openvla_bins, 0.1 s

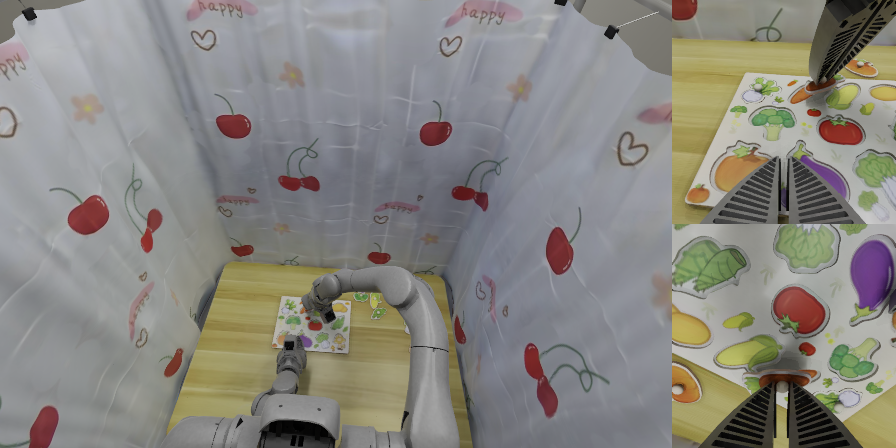R -105 331 1349, -23 37 90, -84 39 -38, 12. L -156 447 1283, -2 -13 99, 100 -1 2, 7. Camera 1277, 0 -67 -74

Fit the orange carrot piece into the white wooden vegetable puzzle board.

123 128 131 128 121 121 0 128 128 128 128 128 128 0
